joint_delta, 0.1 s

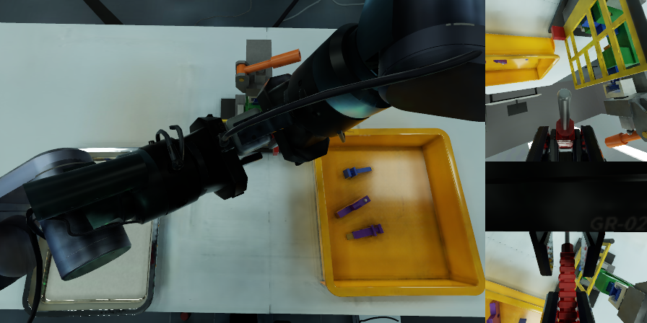R joints -80 -57 61 -120 105 -69 53, 298 -32 234, 2 37 -93, 88 43 19, 16. L joints -19 46 -35 -134 28 37 -80, 282 5 219, 47 -74 -47, 88 43 19, 31. Camera 139 14 612, 29 0 -96, 1 -100 1

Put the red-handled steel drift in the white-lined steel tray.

R500500500500500500500484 L495495498504498502501501
